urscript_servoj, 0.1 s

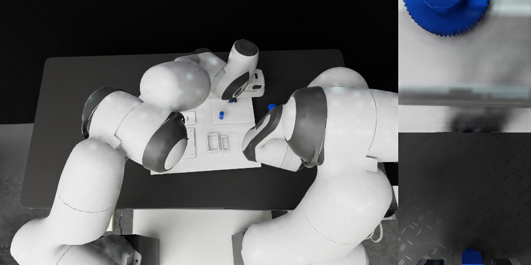R joints -9 19 1 -162 10 181 21, 337 -312 25, 0 0 -100, 10 -99 0, 30. L joints -32 49 -8 -91 8 134 0, 521 -169 37, -8 6 -100, 3 -100 -6, 11. Camera 15 -39 1057, 35 0 -94, -4 -100 -1
servoj([-0.1653, 0.3371, 0.0219, -2.8274, 0.1775, 3.1656, 0.3592]) # right
rq_move(156) # right
servoj([-0.5628, 0.8545, -0.1347, -1.5917, 0.1401, 2.3411, -0.0051]) # left
rq_move(219) # left

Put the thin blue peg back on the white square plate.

servoj([-0.1691, 0.3455, 0.0225, -2.8197, 0.1771, 3.1622, 0.3564]) # right
rq_move(152) # right
servoj([-0.5621, 0.8249, -0.1284, -1.6791, 0.1556, 2.4717, -0.0126]) # left
rq_move(255) # left
